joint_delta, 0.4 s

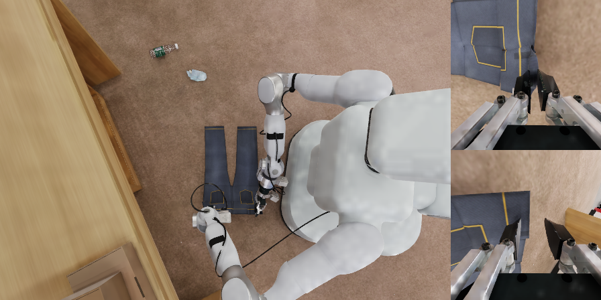R joints -9 77 -94 87 -51 -13 -9, 197 213 103, 5 75 -66, -14 66 74, 31. L joints -19 -46 98 -84 29 -21 38, 406 259 104, 1 0 -100, -21 98 0, 11. Camera 363 163 1441, 3 -17 -98, -98 -19 0

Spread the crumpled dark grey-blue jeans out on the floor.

R500500500500500500500502 L501501501502501499498489
